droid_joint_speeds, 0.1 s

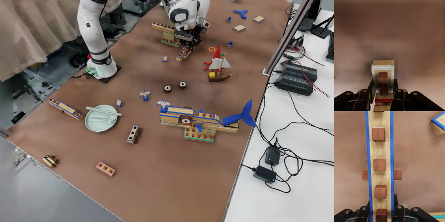R joints 50 27 -4 -118 3 146 134, 411 -90 57, 1 2 -100, -100 -2 -1, 32. L joints -60 39 7 -108 -80 156 -73, 410 -29 19, 0 -55 -84, 100 1 -1, 32. Camera 838 -1160 901, -28 50 -82, 88 48 -1

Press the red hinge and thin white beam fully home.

[0.13, -0.10, -0.09, -0.11, -0.11, 0.11, 0.13, 0.99, -0.01, -0.01, 0.02, 0.00, 0.04, -0.02, -0.04, 1.00]
